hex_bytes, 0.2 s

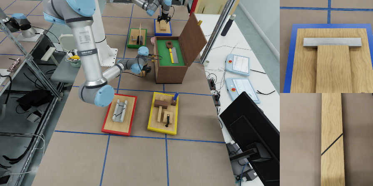R 40 971 898, 2 98 21, 100 -1 -6, 63. L 288 921 1663, 1 94 34, 100 0 -4, 84. Camera 1006, 1 82 57, 100 -1 0

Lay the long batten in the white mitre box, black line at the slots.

8008078208008008004A68008008008008008000BA
